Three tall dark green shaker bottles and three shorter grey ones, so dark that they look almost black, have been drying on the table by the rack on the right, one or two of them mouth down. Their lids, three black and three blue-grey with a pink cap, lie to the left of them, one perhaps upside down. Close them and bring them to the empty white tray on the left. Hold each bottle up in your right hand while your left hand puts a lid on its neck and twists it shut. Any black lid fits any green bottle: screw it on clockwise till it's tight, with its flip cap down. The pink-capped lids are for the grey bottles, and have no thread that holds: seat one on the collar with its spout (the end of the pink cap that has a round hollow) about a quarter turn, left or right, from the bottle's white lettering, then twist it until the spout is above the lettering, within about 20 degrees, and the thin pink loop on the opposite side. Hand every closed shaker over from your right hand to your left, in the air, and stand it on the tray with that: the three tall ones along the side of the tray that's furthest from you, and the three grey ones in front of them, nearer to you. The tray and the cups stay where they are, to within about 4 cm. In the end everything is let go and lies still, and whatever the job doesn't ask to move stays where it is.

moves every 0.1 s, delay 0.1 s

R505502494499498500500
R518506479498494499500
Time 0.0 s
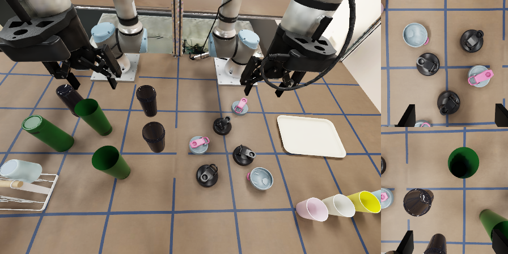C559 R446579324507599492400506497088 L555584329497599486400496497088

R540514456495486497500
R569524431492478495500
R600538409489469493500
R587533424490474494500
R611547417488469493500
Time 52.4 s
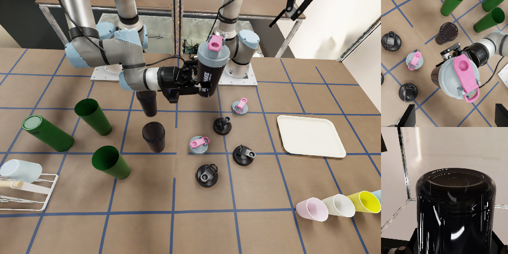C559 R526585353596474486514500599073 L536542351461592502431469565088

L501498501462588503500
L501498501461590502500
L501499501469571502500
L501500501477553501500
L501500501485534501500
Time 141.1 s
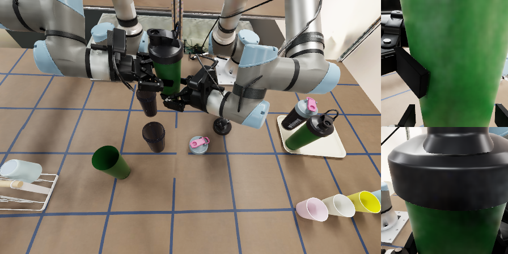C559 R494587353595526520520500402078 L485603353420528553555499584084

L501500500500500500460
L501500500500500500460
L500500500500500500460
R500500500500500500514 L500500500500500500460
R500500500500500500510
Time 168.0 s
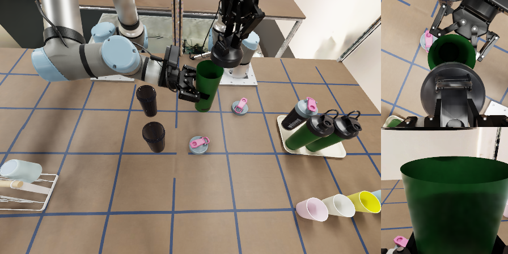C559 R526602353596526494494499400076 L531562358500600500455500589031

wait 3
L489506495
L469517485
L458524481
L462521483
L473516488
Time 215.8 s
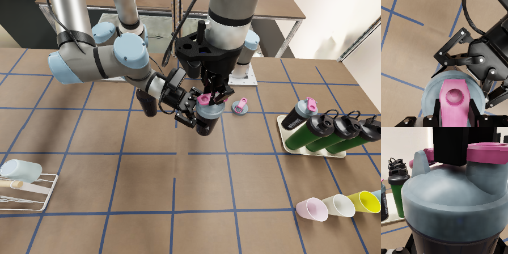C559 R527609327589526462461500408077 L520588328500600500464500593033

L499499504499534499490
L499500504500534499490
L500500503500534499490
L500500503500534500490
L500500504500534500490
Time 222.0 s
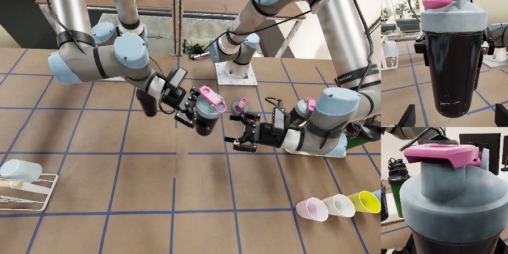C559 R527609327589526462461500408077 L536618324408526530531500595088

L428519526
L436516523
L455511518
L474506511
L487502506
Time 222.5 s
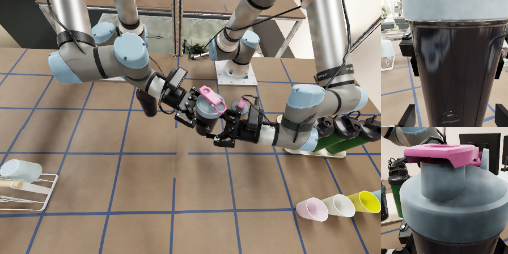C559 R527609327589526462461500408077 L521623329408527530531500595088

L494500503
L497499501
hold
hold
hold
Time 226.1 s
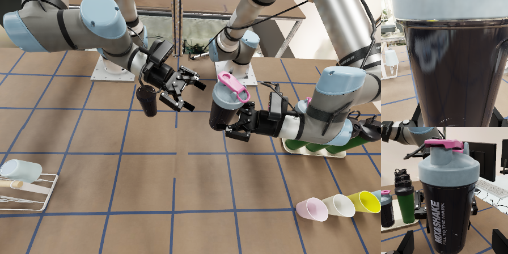C559 R517592331589526462461500408088 L528605326409528530531501595070

hold
hold
hold
L506500498
L526497492501496500490
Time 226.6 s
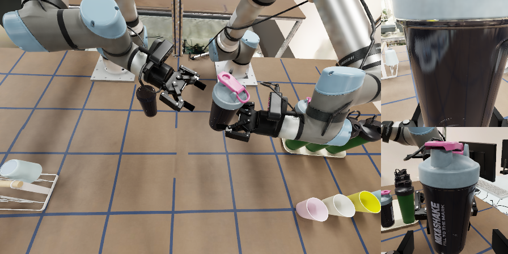C559 R517592331589526462461500408088 L528606326409528530531501595070

L556493485501491500490
L593489478501485500490
L629484477500479500490
L610486482500482500490
L634483489500478500490
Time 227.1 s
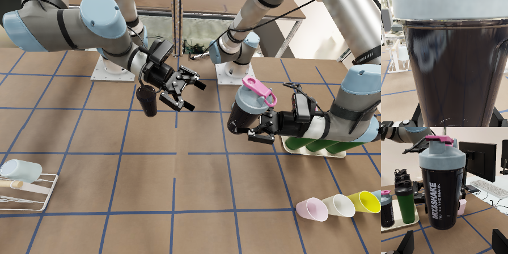C559 R517591331589526462461500408088 L547604322406527520520500598070

L601486495500484500490
L628482503500479500490
L654478516500475500490
L629481516500479500490
L649477532500475500490
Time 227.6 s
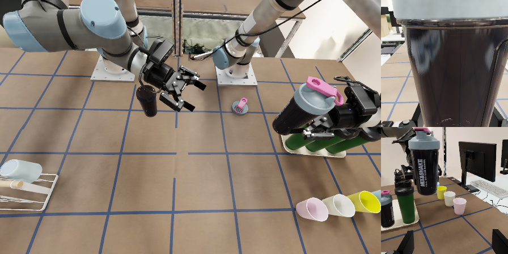C559 R517592331589526462461500408088 L585599321404527499499500600070

L609483528500481500490
L627479543499478500490
L594484535499483500490
L612480551499479500490
L620477566499477501490
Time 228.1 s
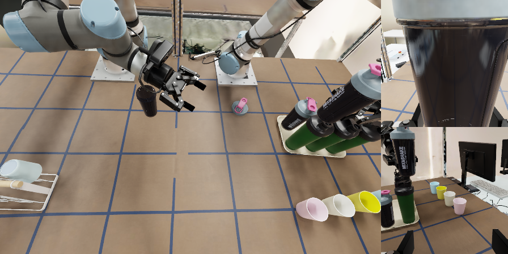C559 R517592331589526462461500408088 L622594330406527478477500597070

L597481556499481500490
L598480566499480501490
L589480568499481500490
L580481567499482500490
L563484556500485500490
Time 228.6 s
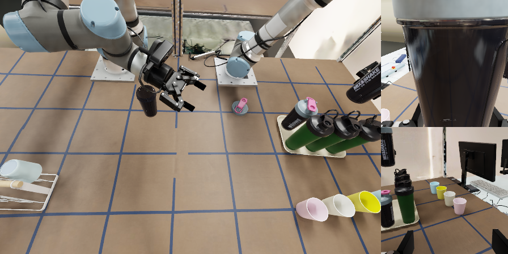C559 R517592331589526462461500408088 L653588349413526458457500590070

L541489539500490500490
L524493524500494500490
L512496513500497500490
L506497506
L503498503
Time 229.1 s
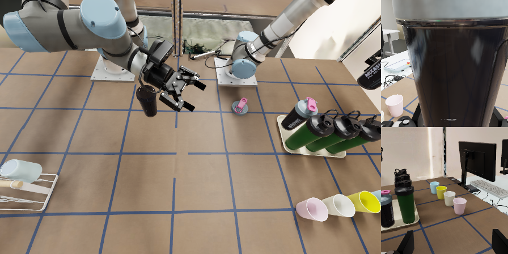C559 R517592331589526462461500408088 L665585360418526449448500585070

L502498502
L501498501
hold
hold
hold
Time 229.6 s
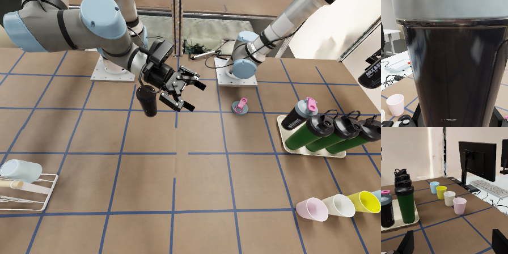C559 R517592331589526462461500408088 L666585361418526449447500585070

L501507499
L505525497
L509551495
L513583493
L512612491
L508634491
L504610493
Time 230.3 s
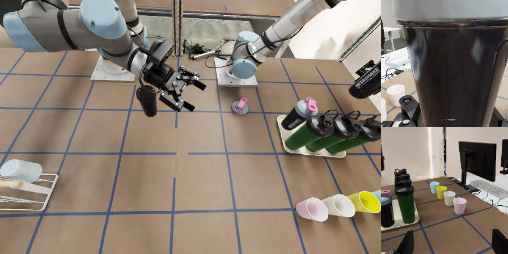C559 R517592331589526462461500408088 L669602359418526449447501585070

L496617494
L488620496
L480626497
L482599498
L478593499
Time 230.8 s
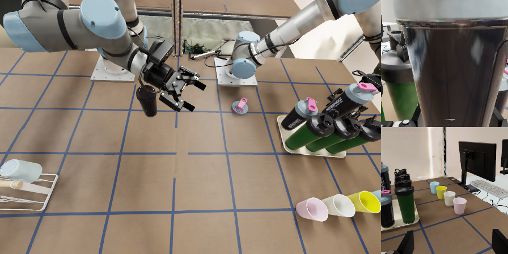C559 R517592331589526462461500408088 L668638358418526449447501585070

L477579500
L479563500
L484545500
L489528500
L493516500
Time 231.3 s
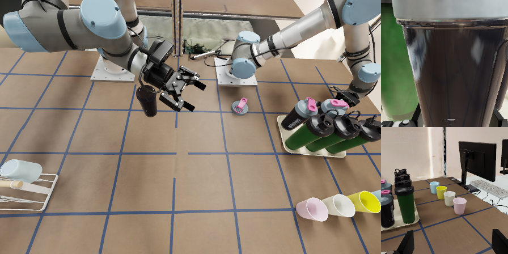C559 R517592331589526462461500408088 L663659358418526449447501585070

L495509500
L496505499
L497503499
L498501499
hold
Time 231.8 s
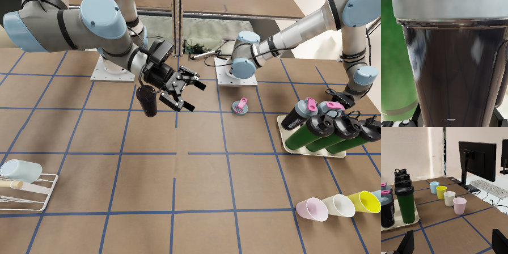C559 R517592331589526462461500408088 L662662358418526449447501585070

hold
hold
hold
L501499500500500500519
L501499500500500500519
L501499500500500500519
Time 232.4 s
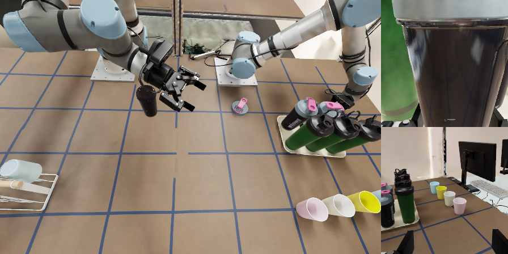C559 R517592331589526462461500408088 L661662358418526449447500585070

L501499500500500500519
L510489506500500500519
L520479512
L529461519501500498500
L536446523502500496500
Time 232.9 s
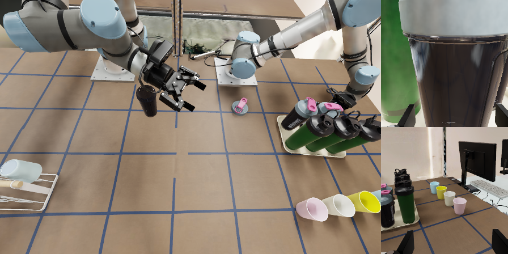C559 R517592331589526462461500408088 L663660359418526449447500585089

L536434523506500489500
L535427522509500484500
L531422520513500479500
L528419518515500476500
L525417516516500474500
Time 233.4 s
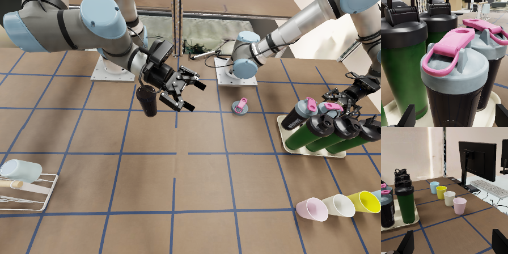C559 R517592331589526462461500408088 L673641365421538452448500585089

L522416515516500473500
L520415513516500472500
L517414512516500472500
L516414511516500472500
L514413510516500472500
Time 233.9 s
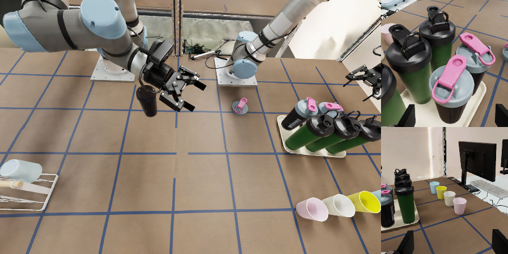C559 R517592331589526462461500408088 L680616370436566461448500585089

L513412509517499472500
L512412508517499472500
L509433506513499479500
L506454504508500486500
L503473502504500492500
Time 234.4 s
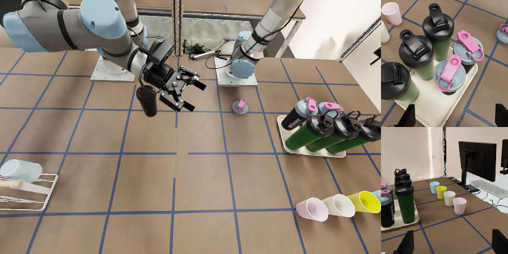C559 R517592331589526462461500408088 L684591372457586474448500585089

L502486501502500496500
L500493501
L500497501
hold
hold
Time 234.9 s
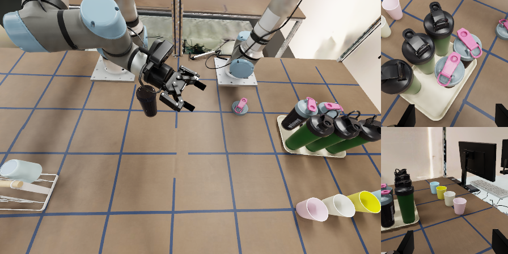C559 R517592331589526462461500408088 L685586373461589476448500585089

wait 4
R497499499500499497500
R494497499499498495500
R489495498499496492500
R483493498498493489500
R477492500498490487500
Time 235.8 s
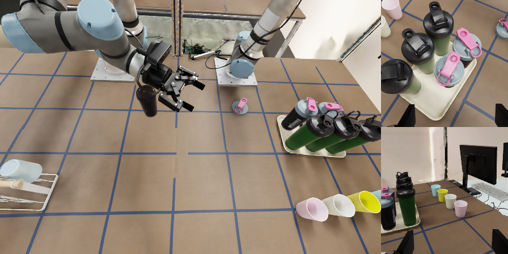C559 R516591331591522464463501407088 L685586373461589476448500585089

R469493503497488485500
R462495508496485485500
R454498514496483485500
R446503521495480487500
R439510529494478489500
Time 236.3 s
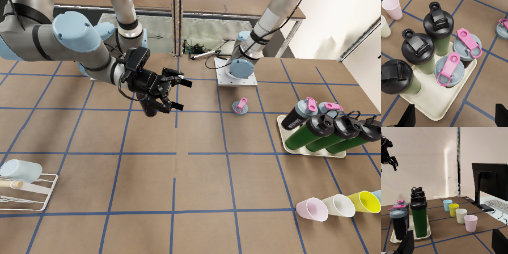C559 R506589332597507476476503403088 L685586373461589476448500585089

R432519536494477493500
R426529543494476496500
R422539548495475500500
R418547552495475504500
R417554555495476508500
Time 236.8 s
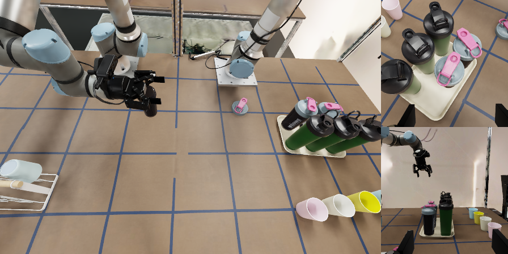C559 R486594343600498500500497400088 L685586373461589476448500585089

R416560555496477512500
R417563555497479514500
R420564552498481516500
R424562548499483517500
R431558543500485517500
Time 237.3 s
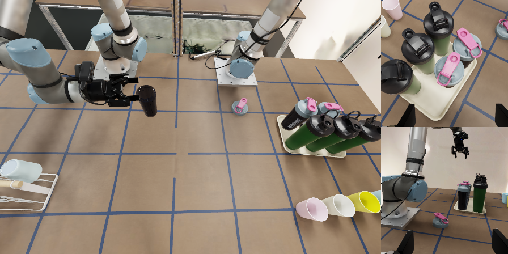C559 R462611359597510523524495403088 L685586373461589476448500585089

R440551537500488515500
R451542530501491513500
R464530521500494510500
R476519514500496506500
R486511508500498504500
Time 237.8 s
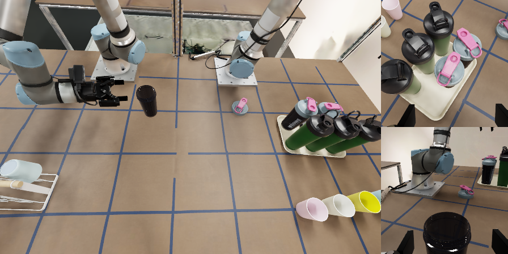C559 R444626369591524535536499407088 L685586373461589476448500585089

R493506504
R497503502
R499502501
hold
hold
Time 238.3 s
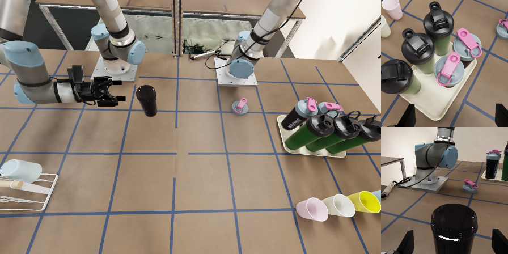C559 R442628370590526536537500407088 L685586373461589476448500585089

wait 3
R506507500
R522526502
R543549506
R562568513
R570574520
R563564522
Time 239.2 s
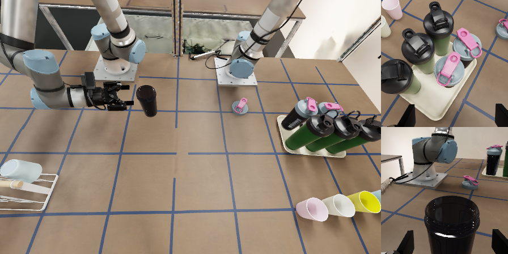C559 R450638372590526536537500407088 L685586373461589476448500585089

R545544518
R528526513
R515514507
R508507504
R504503502
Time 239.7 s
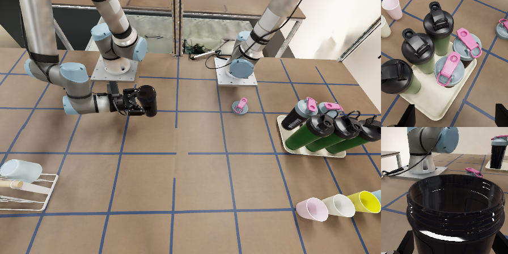C559 R463650376590526536537500407088 L685586373461589476448500585089

R502502501
hold
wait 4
L498500499500501499500
L493502497499505498500
L485506493498510497500
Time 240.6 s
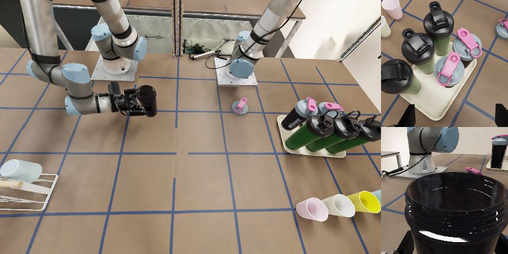C559 R464651377590526536537500407088 L685586373461589476448500585089

L475509489497516495500
L464514485496523493500
L453519483494530491500
L443523481493537490500
L433528481492543488500
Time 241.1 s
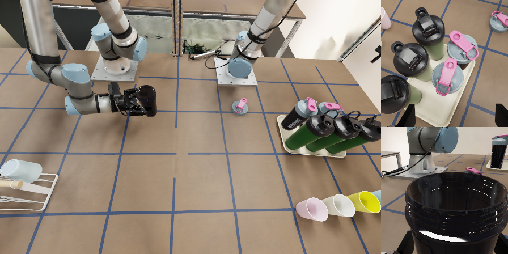C559 R464651377590526536537500407088 L677590369462591480464506593089

L424532481491549487500
L417536484490554487500
L410540487489558486500
L406543492489562486500
L402547498489564486500
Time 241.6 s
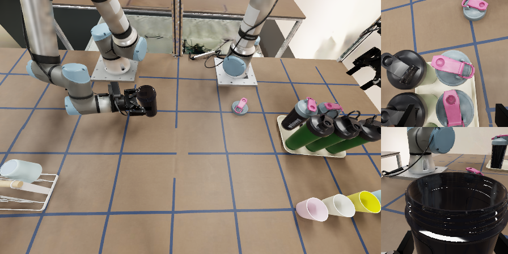C559 R464651377590526536537500407088 L654599363467594490517517597089

L400550504489566486500
L400552510489568487500
L402554517490569487500
L404555523490569488500
L408556528491568488500
